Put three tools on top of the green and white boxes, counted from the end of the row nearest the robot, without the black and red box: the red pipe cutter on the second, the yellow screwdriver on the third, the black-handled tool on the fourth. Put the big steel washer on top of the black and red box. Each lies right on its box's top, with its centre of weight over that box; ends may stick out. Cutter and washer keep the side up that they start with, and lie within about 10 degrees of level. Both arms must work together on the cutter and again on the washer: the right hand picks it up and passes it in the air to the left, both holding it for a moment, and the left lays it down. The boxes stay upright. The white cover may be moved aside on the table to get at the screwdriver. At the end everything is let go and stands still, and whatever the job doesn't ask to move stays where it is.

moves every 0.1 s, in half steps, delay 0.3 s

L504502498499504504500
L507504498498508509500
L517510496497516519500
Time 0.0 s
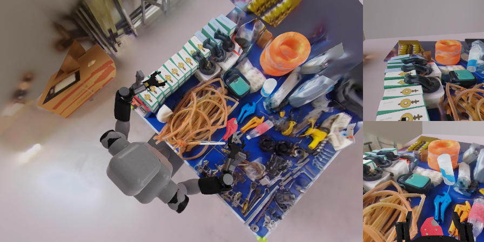C583 R587731250540526588591501459071e499758164 L467730352581525553555500416071e389756254

L522514493494524527500
L531518493494536540500
L536522492491542549500
L538524494491546554500
L541526494493548556500
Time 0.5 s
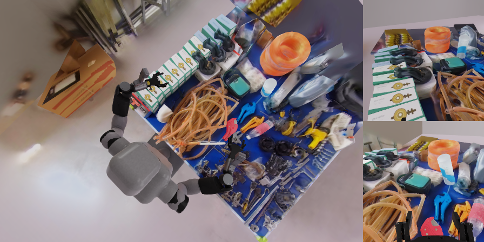C583 R587731250540526588591501459071e499758164 L471733350583541539541504409071e383750266

L540532498497550557500
L540536498501552555500e546358619
L540542501507554552489e570372596
L541550499510558552489e591366582
L544560499517562550480e605366565
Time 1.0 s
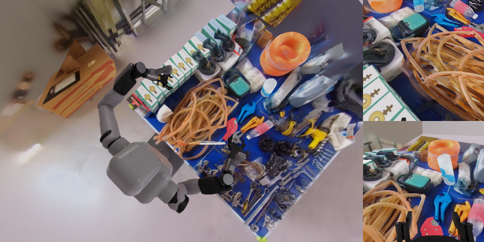C583 R587731250540526588591501459071e499758164 L483743345559580498490505401071e381719303

L545570501522566550486e626374549
L540588504529572548478e636406528
L538598505531572544484e639444510
L527608503526560531490
L516614501519552520500
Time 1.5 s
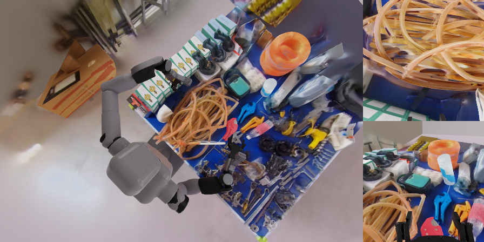C583 R587731250540526588591501459071e499758164 L494760342520597489439504421043e402697317

L503614497514542515500
L498604496510532509500e539522490
L496574499506520505500e525508493
L493546502504514504500
L499518501503506503500
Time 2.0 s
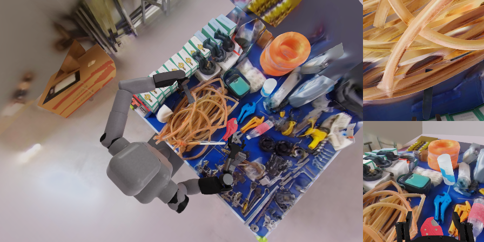C583 R587731250540526588591501459071e499758164 L498785342501600501411502454034e422696317

L497508500
hold
hold
hold
hold
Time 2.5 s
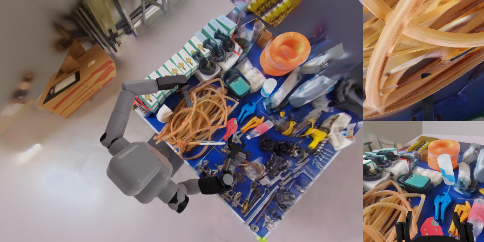C583 R587731250540526588591501459071e499758164 L498793342499600504408501462034e426697316

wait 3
L497510500
L496518502
L492536503497496500500
L489550503
L492546500
L496534499e515504495
L500522500e515498495
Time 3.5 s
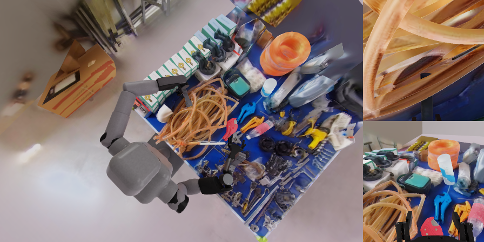C583 R587731250540526588591501459071e499758164 L496798343499600503408500460034e426699315

L499516504
L503508503
L501504499
L501500499500498500466
L501500499500500500466
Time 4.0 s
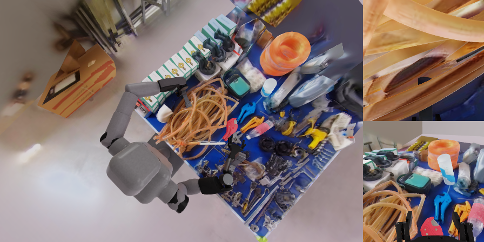C583 R587731250540526588591501459071e499758164 L495805343498600503408500460034e429702314

L503500497500500500478
L503500497500500500478
L501500499500500500478
hold
hold
